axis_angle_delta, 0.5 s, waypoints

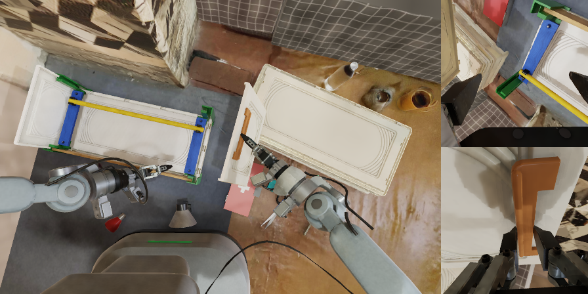R 396 -259 407, 69 64 -34, 13 36 93, 20. L 305 12 311, 19 -56 -81, -12 80 -59, 101. Camera 303 -199 1137, 9 2 -100, 0 -100 -2

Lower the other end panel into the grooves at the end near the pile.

right position: -0.7 11.3 0.0; rotation: 0.94 -0.31 0.13 18.5; gripper: 0.0
left position: 0.0 -0.1 0.0; rotation: -0.56 0.80 -0.20 0.1; gripper: 10.1
